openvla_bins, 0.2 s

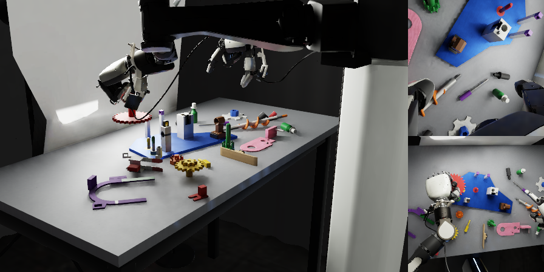R 75 -197 1555, -38 90 20, -90 -41 16, 98, tips -6 -134 79, -5 -8 88, -23 -74 14, -41 -74 7, -58 -73 -5. L -209 -104 1367, 15 54 83, -97 -7 22, 19, tips 14 -93 76, 13 -48 77, 18 -72 14, 35 -73 4, 53 -71 -3. Camera 492, 0 -95 -31

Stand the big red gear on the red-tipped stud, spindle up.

128 128 128 128 128 128 255 128 128 128 128 128 128 128 128 128 128 128 128 128 128 128 139 123 138 128 132 128 0 128 128 128 128 128 128 128 128 128 128 128 128 128 128 128
